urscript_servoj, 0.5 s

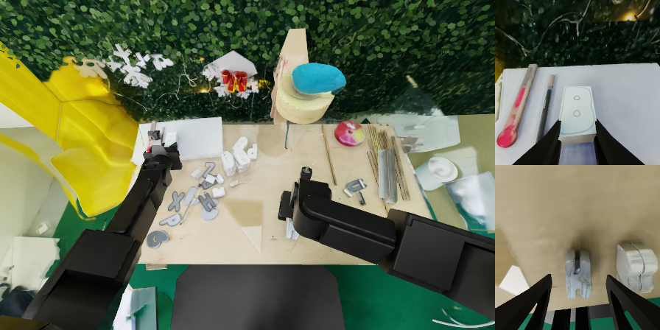R joints -20 22 70 -99 -45 -80 71, 380 -106 56, 0 0 -100, -22 -97 0, 58. L joints 10 -15 -13 62 20 5 -3, 624 280 53, 92 2 -40, 2 -100 0, 32. Torso joints 118. Base. Camera 216 20 656, 48 1 -88, -1 -100 -1
servoj([-0.3507, 0.3775, 1.2192, -1.7325, -0.7905, -1.3890, 1.2363]) # right
rq_move(108) # right
servoj([0.1735, -0.2652, -0.2324, 1.0752, 0.3471, 0.0916, -0.0477]) # left
rq_move(174) # left
set_torso([0.118])
set_base([0.000, 0.000, 0.0000])

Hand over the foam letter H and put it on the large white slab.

servoj([-0.2966, 0.3477, 1.1543, -1.6433, -0.8186, -1.2907, 1.1537]) # right
servoj([0.1735, -0.2641, -0.2324, 1.0752, 0.3471, 0.0916, -0.0477]) # left
rq_move(105) # left
set_base([0.000, 0.000, 0.0005])
